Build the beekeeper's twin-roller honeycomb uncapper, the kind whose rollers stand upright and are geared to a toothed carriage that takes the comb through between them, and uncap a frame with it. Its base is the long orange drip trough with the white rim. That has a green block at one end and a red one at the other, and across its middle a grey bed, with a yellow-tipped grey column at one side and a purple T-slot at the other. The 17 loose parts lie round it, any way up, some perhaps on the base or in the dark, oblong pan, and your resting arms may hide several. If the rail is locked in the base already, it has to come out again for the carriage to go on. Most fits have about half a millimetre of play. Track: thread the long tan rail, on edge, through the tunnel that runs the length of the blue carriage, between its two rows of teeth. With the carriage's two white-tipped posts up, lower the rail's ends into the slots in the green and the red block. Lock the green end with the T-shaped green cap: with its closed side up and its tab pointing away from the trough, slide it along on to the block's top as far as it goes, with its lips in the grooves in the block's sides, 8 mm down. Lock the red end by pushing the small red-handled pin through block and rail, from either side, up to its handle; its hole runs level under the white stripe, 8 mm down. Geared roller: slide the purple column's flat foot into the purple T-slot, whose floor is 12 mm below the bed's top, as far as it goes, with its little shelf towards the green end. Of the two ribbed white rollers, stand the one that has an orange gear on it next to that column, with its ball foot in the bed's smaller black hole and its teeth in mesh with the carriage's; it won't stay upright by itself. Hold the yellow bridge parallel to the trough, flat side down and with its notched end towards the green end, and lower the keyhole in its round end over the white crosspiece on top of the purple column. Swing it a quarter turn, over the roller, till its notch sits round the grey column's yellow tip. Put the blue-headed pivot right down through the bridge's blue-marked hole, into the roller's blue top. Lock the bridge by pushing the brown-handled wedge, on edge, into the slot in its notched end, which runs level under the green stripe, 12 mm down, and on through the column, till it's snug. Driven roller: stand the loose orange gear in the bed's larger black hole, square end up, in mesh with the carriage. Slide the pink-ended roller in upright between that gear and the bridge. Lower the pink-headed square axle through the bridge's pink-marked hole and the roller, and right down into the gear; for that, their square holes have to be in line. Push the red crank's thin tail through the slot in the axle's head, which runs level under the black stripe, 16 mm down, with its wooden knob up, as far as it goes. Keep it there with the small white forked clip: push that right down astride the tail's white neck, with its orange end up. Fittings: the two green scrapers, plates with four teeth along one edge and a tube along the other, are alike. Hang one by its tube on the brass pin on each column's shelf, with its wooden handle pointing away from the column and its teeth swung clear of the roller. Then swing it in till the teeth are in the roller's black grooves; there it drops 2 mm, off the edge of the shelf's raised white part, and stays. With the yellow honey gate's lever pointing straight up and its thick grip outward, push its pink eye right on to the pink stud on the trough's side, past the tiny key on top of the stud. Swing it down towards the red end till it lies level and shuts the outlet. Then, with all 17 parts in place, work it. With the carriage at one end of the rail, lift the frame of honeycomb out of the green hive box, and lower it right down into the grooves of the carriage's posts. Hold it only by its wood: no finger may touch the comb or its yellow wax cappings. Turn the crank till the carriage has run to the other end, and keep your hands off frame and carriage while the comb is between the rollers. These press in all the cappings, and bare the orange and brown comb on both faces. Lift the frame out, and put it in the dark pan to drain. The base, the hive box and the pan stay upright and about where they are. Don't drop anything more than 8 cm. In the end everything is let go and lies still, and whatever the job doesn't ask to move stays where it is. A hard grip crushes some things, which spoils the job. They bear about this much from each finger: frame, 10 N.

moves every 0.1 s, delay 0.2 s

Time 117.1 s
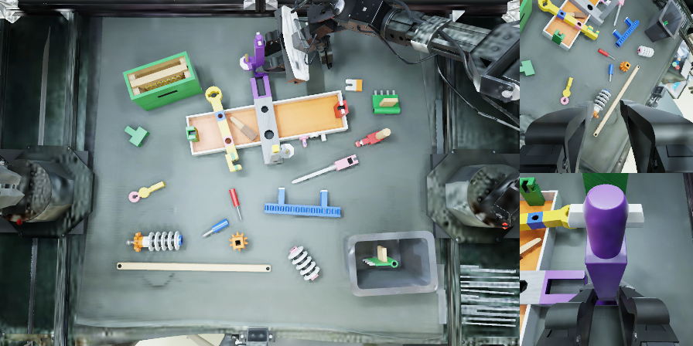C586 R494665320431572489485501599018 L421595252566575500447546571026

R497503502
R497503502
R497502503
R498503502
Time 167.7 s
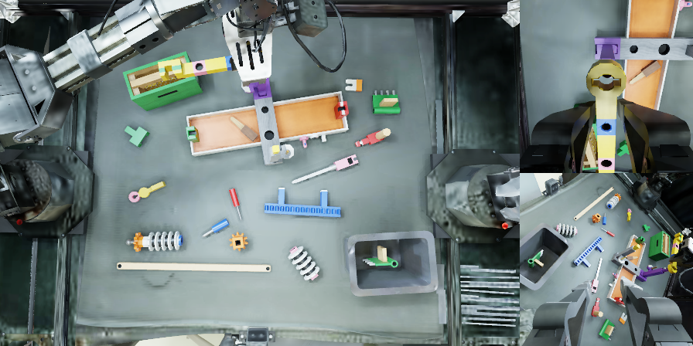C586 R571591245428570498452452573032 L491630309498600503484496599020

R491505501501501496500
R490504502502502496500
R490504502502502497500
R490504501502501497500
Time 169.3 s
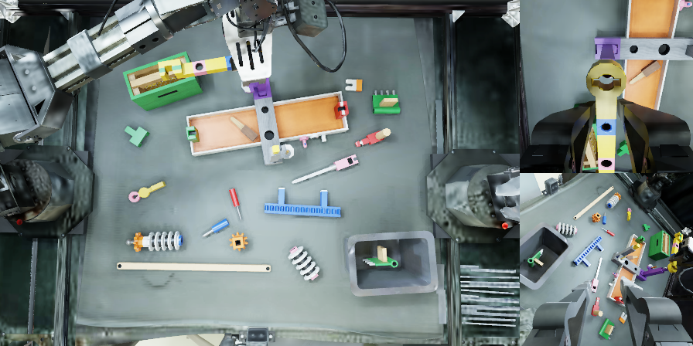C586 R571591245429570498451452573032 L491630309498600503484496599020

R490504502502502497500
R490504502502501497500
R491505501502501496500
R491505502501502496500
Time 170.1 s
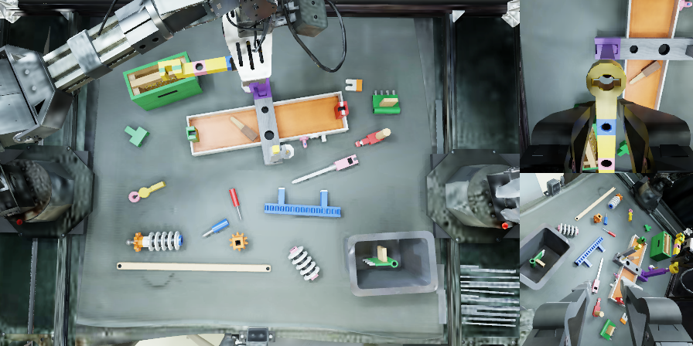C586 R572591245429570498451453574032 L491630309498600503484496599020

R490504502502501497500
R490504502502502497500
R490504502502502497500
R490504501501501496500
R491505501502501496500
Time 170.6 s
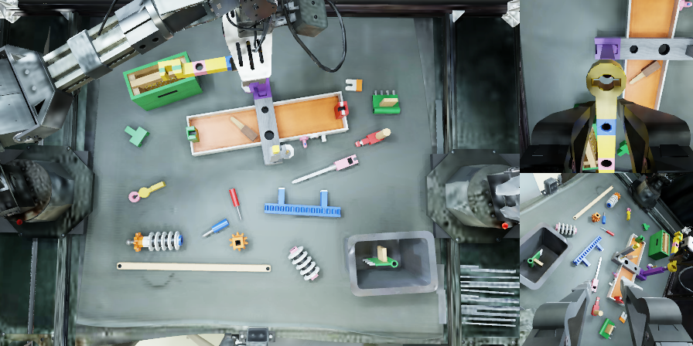C586 R571591245428570498452452574032 L491630309498600503484496599020

R491505503502502496500
R490504501502501496500
R490504501501501496500
R490504501501501496500 L500502500
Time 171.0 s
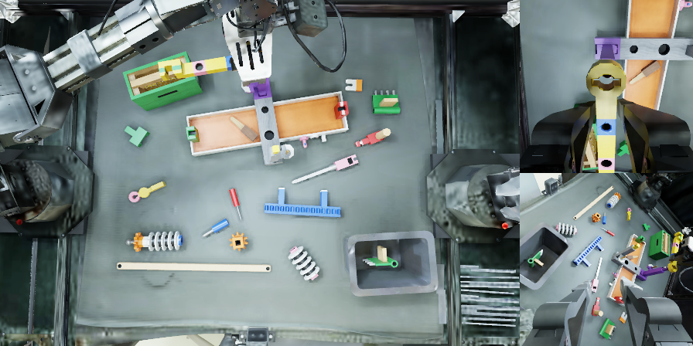C586 R571591245429570498452452574032 L491630309498600503484496599020

R490504502502502497500 L500504500
R490504503502502497500 L500506499
R490504501502501497500 L499507499
R490504501501501496500 L499504499
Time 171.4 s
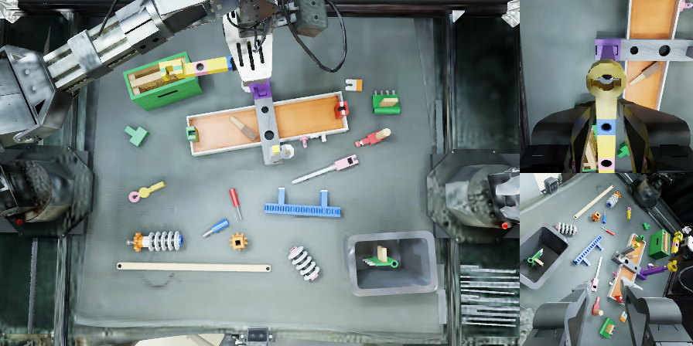C586 R571591245429570498451452573032 L491631309498600503484496599020

R490505501501501496500 L499502499
R490504502501502496500
R490504502501502497500
R490504502502501497500
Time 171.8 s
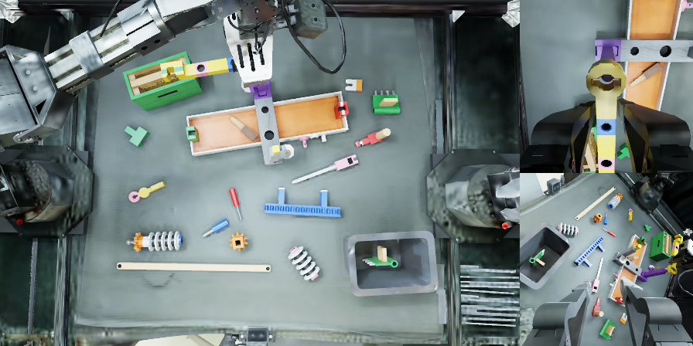C586 R572591245429570498451453574032 L491632309498600503484496599020

R490504502502501497500
R490504502502501496500
R490504501501502496500
R490504501501502496500
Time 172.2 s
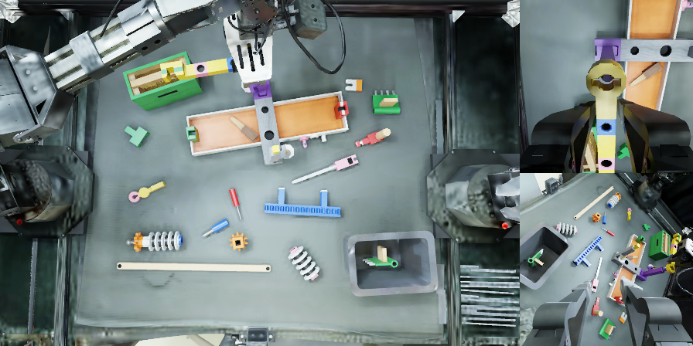C586 R571591245429570498451452573032 L491632309498600503484496599020

R490504501501501496500
R490504501502501497500
R490504503502502497500
R490504502502501497500
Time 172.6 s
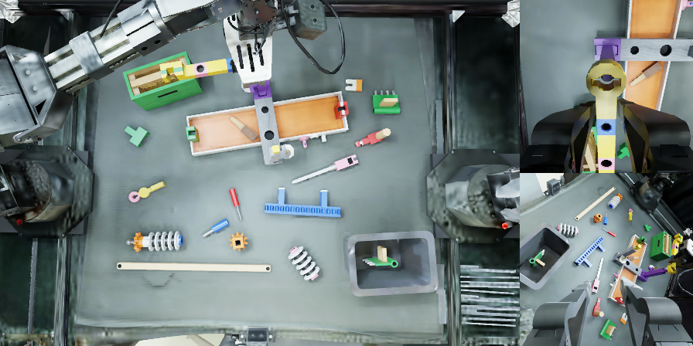C586 R572591245429570498451453573032 L491632309498600503484496599020

R490504501501501496500
R490504501501502496500
R490504503501502497500
R490504502502501497500
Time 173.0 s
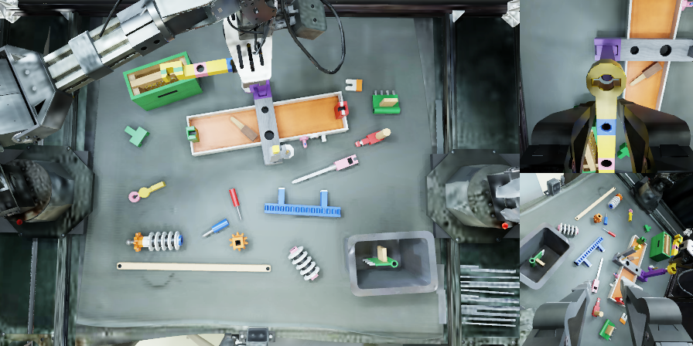C586 R572591245429570498451453573032 L491632309498600503484496599020

R490504502502502496500
R490505502501502496500
R490504501501501496500
R490504502501502496500
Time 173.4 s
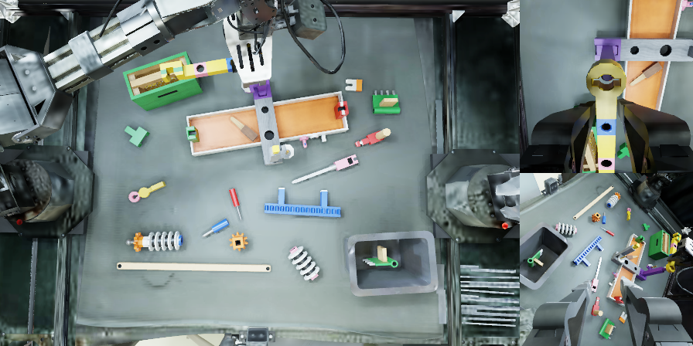C586 R571591245429570498451453573032 L491632309498600503484496599020

R490504503502502497500
R490504502502501497500
R490504501502501497500
R490504501501501497500
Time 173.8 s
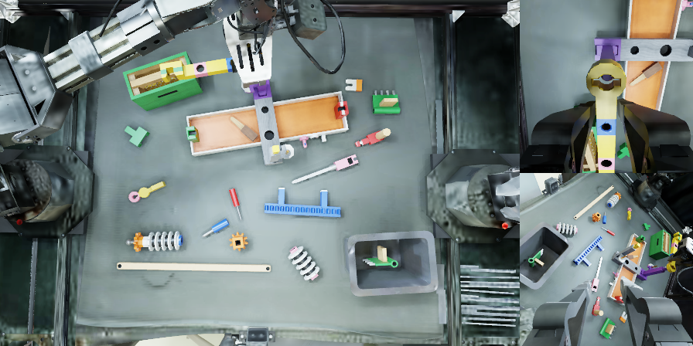C586 R571591245429570498451452573032 L491632309498600503484496599020

R490504501501501496500
R491505502501502496500
R490504503502502496500 L500502500
R490504502502501497500 L500503499
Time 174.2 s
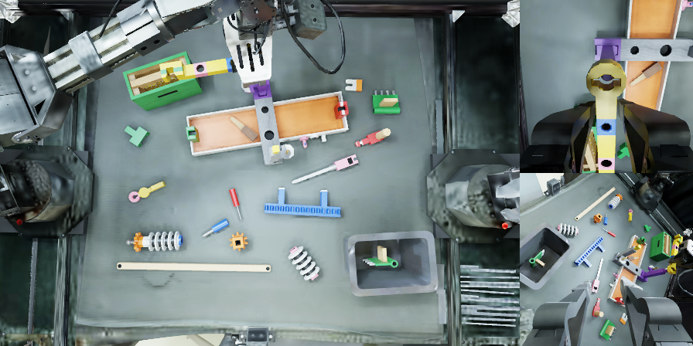C586 R572591245429570498451453574032 L491632309498600503484496599020

R490504501501501497500 L500505500
R490504501501502496500 L500505500
R490504502501502496500 L501503500
R490505501502501496500 L501502500
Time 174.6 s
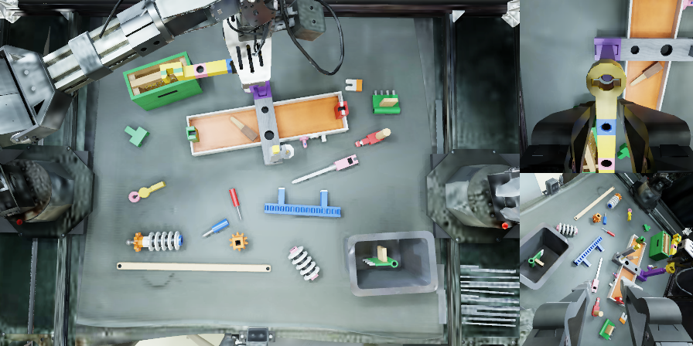C586 R571591245429570498452453573032 L491633308498600503484496599020

R490504501502501496500
R490504501502501496500
R490505501501501496500
R490504502501502497500
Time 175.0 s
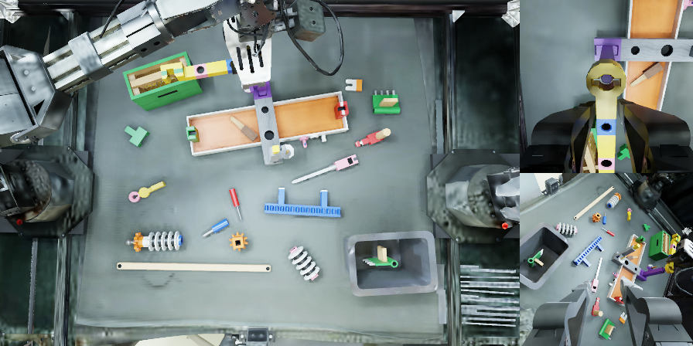C586 R571591245429570498451452573032 L491633309498600503484496599020

R490504503501503497500
R490504502502502496500
R491505501502501496500
R490504500502500496500
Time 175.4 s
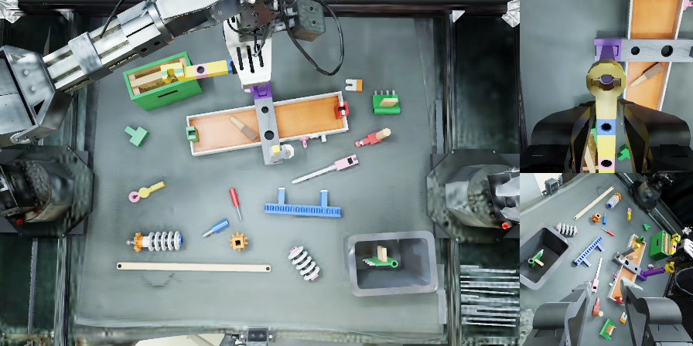C586 R571591245428570498452453574032 L491633309498600503484496599020

R490504502502501496500
R490504502501502496500
R490504503501503497500
R490504502501502497500
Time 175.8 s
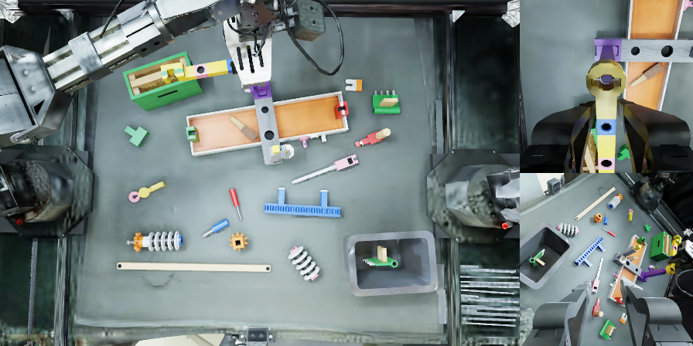C586 R572591245429570498451453573032 L491633309498600503484496599020

R490504502502501497500
R490504501502501497500
R490504501501501497500
R490504501501501496500
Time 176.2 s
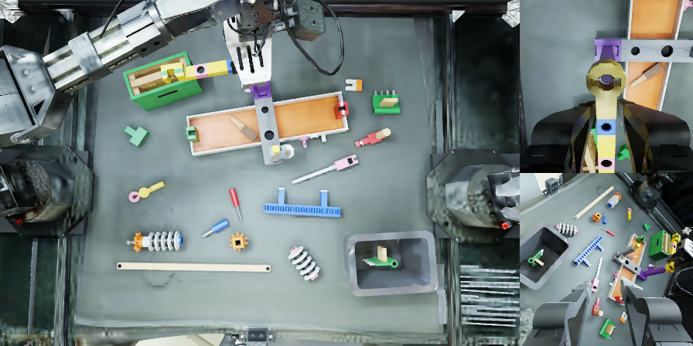C586 R571591245429570498452452573032 L491633309498600503484496599020

R491505502501502496500
R490504503502502496500
R490504502502501497500
R490504501501501497500
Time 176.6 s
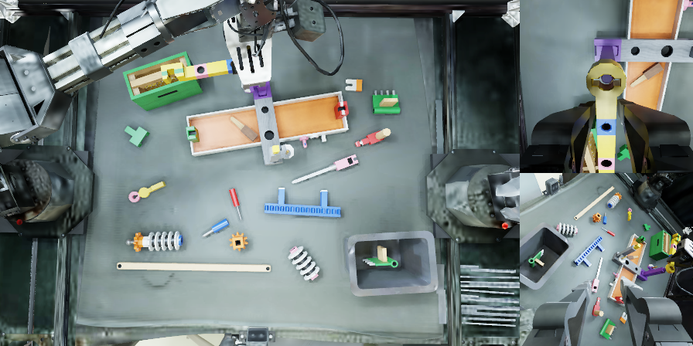C586 R571591245429570498452453573032 L491633308498600503484496599020

R490504501501502496500
R490504502501502496500
R490504501502501496500
R490504501502501496500
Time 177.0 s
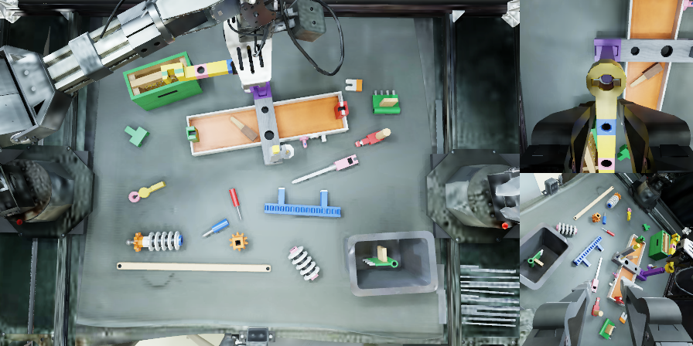C586 R571591245429570498452453574032 L491633308498600503484496599020

R490504501502501496500 L500503500
R490504502501502496500 L500505501
R490504502501502497500 L500507501
R490504502501502497500 L500507501500501500490
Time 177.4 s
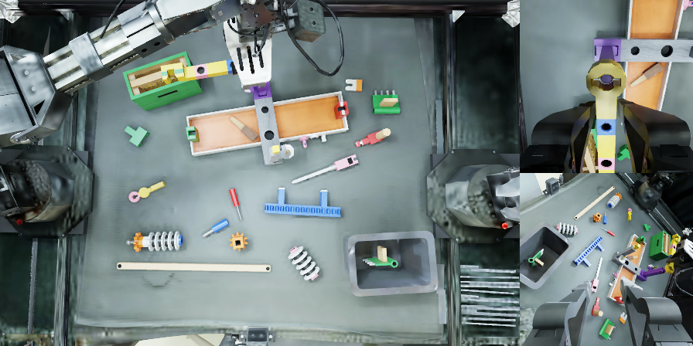C586 R572591244429570497451453573032 L491634308498600503484496599020

R490504502502501497500 L500507501
R490504502502501496500 L500507501
R490504502502502496500 L500506501
R490504503501502496500 L501504501
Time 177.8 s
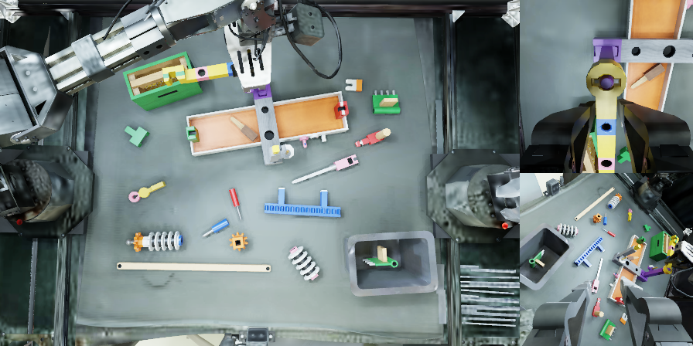C586 R571591244429570497451453573032 L491637308497600503484496599020

R490504502502501496500 L500503501
R490504503502502497500 L500504501
R490504502501502497500 L500502501
R490504501501501497500
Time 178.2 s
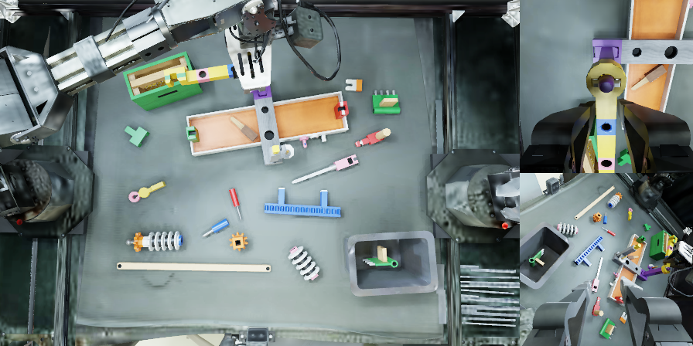C586 R572591245429570498451452573032 L491639308498600503484496599020

R490504501501501496500
R490504502501502496500
R490504503502502497500
R490504502502502497500
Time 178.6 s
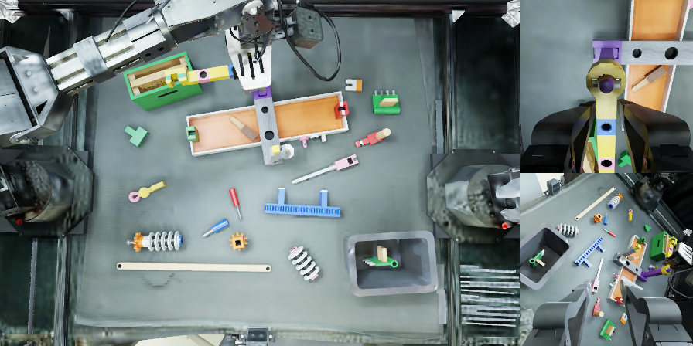C586 R572591244429570497451453573032 L491639308498600503485496599020

R490504502501501496500
R491505500502500496500
R490504504501503496500
R490504502501502497500
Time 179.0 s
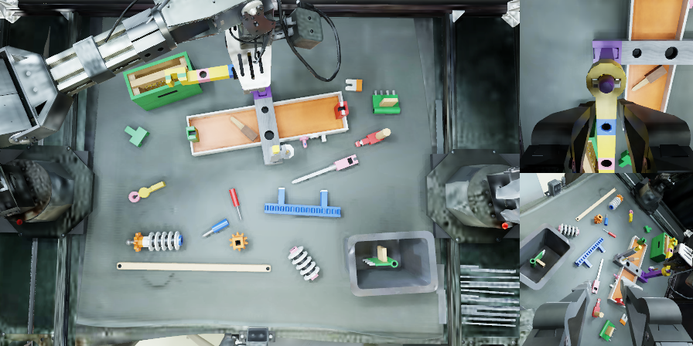C586 R572591245429570498451453573032 L491639308498600503485496599020

R490504502502502497500
R490504502502502497500
R490504500502500496500
R491505501502501496500
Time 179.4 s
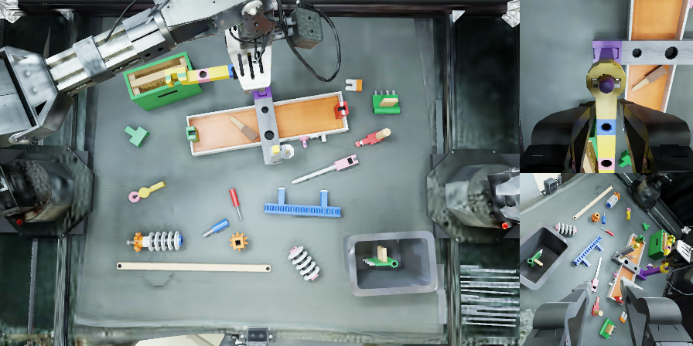C586 R571591245428570498452453574032 L491639308498600503485496599020

R491505503502502496500
R490504502502502496500
R490504502502502496500
R490504502501502496500
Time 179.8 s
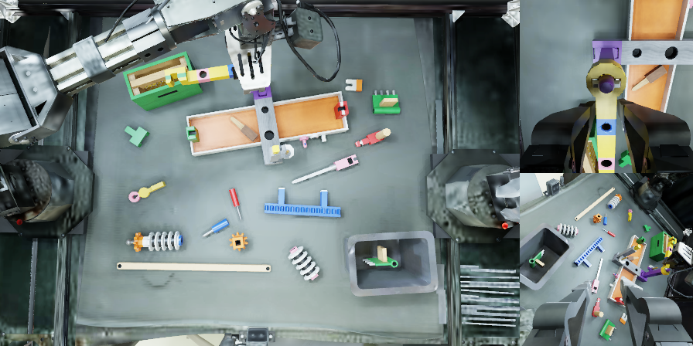C586 R571591245429570498451453573032 L491639308498600503485496599020

R490504501501501497500
R490504502502502497500
R490504503502502497500
R490504501502501496500
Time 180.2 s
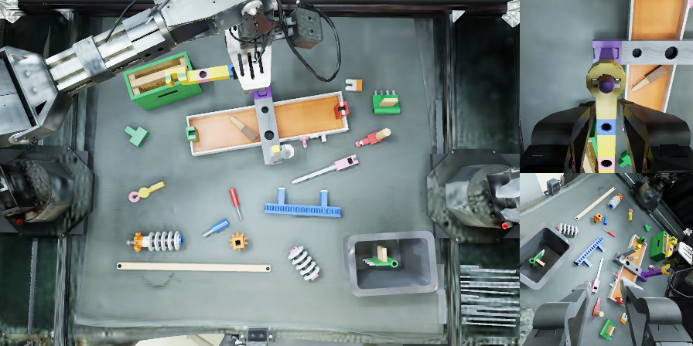C586 R571591245428570498452452574032 L491639308498600503485496599020

R491505501501501496500
R490504501501501496500
R490504502501502496500
R490504503501502497500
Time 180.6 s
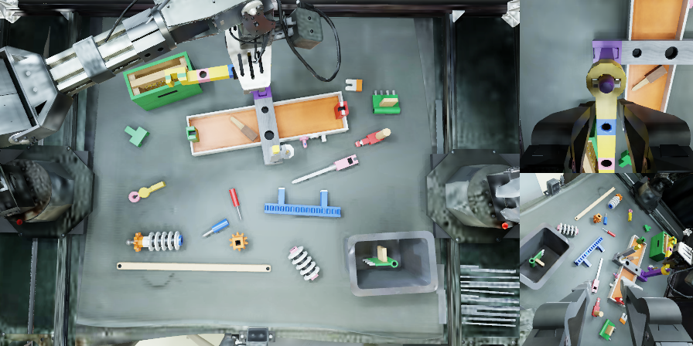C586 R572591244429570497451453573032 L491639308498600503485496599020

R490504502502502497500
R490504502502502497500
R490504501502501496500
R491505501502501496500
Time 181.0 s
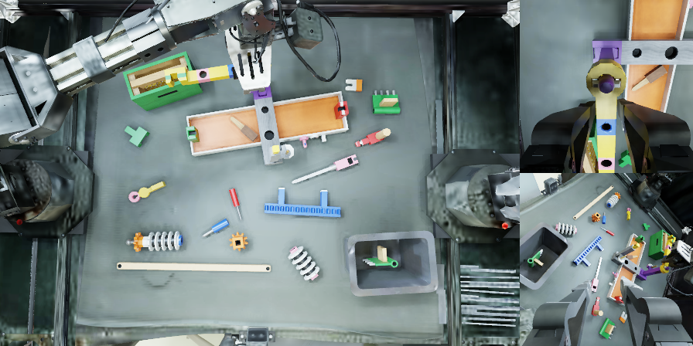C586 R571591245428570498452453574032 L491639308498600503485496599020

R490504503502502496500
R490504502501502496500
R490504502501502496500
R490504503501502497500
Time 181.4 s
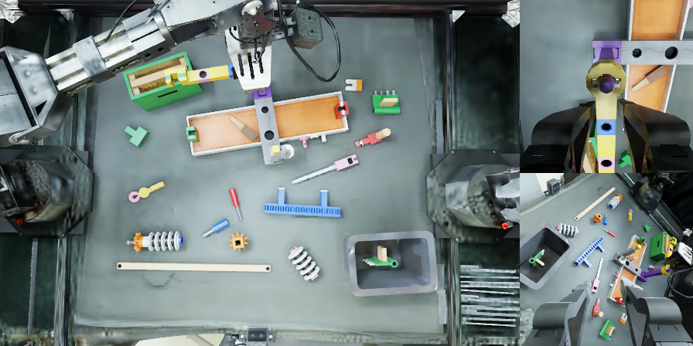C586 R572591244429570497451453573032 L491639308498600503485496599020

R490504502502502497500
R490504503502502497500
R490504501502501496500
R491505501501501496500
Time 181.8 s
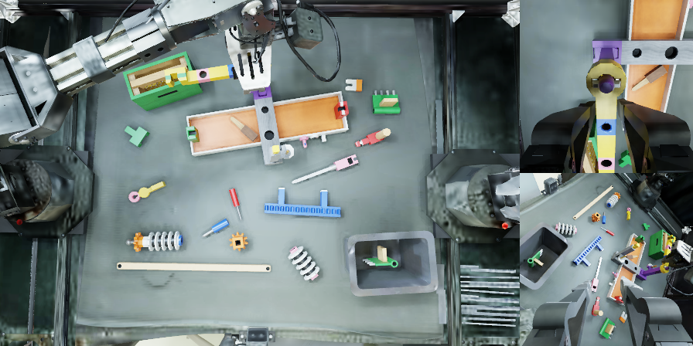C586 R571591245428570498452452573032 L491639308498600503485496599020

R491505501501502496500
R490504502501502496500
R490504502502502496500
R490504502502502496500
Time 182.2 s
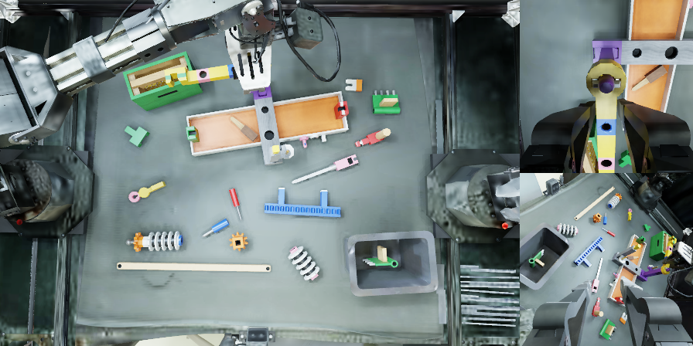C586 R571591245429570498451453573032 L491639308498600503485496599020

R490504502502501497500
R490504501502501497500
R490504502501502497500
R491505502502502496500
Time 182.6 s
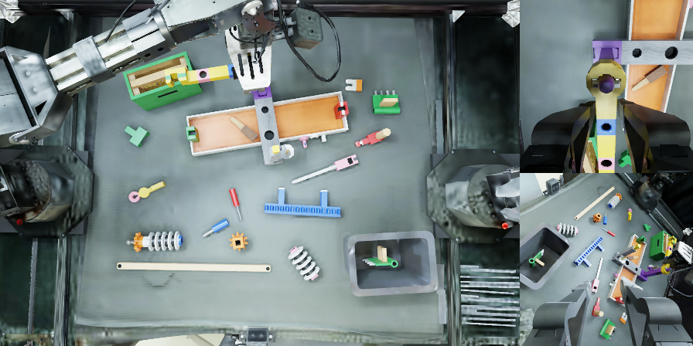C586 R571591245429570498451453573032 L491639308498600503485496599020

R490504502502502496500
R491505502502501496500
R490504501502501496500
R490504502501502497500
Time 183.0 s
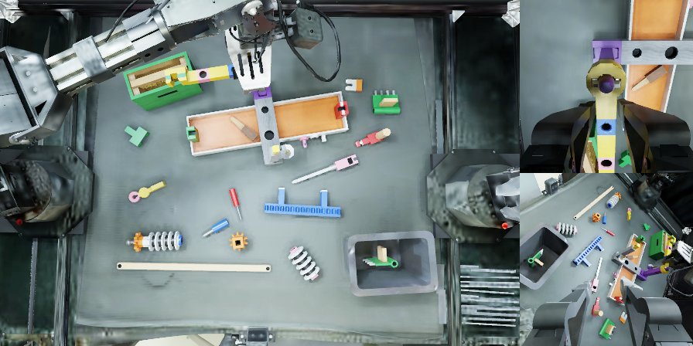C586 R572591245429570497451453573032 L491639308498600503485496599020

R490504502501502497500
R490504502502502497500
R491505502502502496500
R491505501502501496500
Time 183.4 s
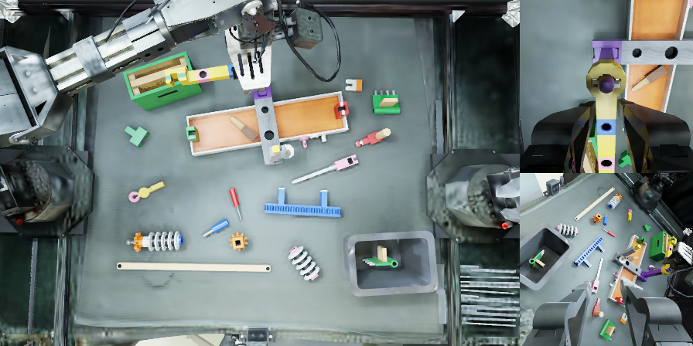C586 R571591245428570498452452574032 L491639308498600503485496599020

R491505501502501496500
R490504502501502496500
R490504502501502496500
R490504503502502497500
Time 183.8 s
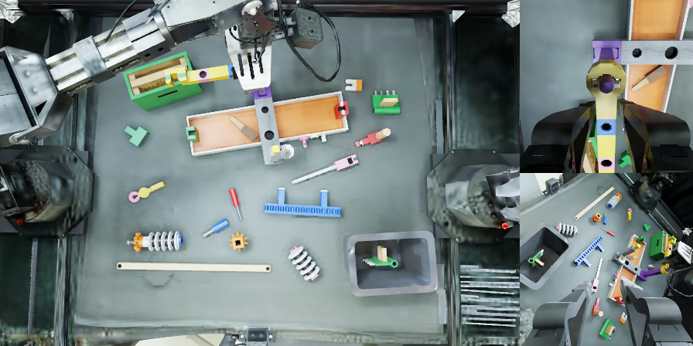C586 R572591244429570497451453573032 L491639308498600503485496599020

R490504502501502497500
R490504501502501497500
R490504501502501496500
R490504501502501496500
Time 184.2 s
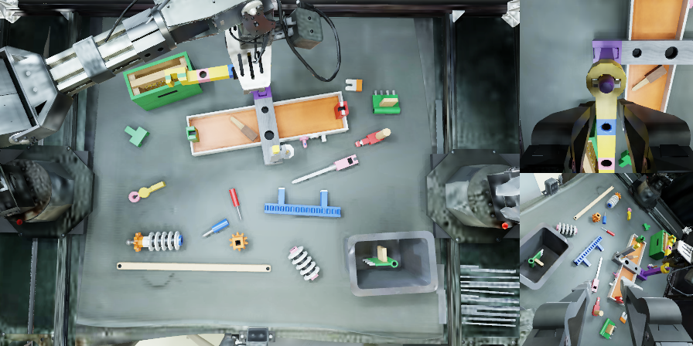C586 R571591245429570498452452574032 L491639308498600503485496599020

R490504501501501496500
R490504501501502496500
R490504502501502497500
R490503502502502497500
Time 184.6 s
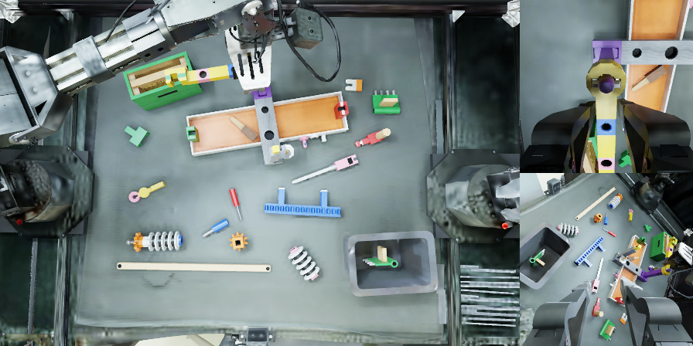C586 R572591245429570498451453573032 L491639308498600503485496599020

R490504502501502497500
R490504501502501496500
R490504502502501496500
R490504502502502496500
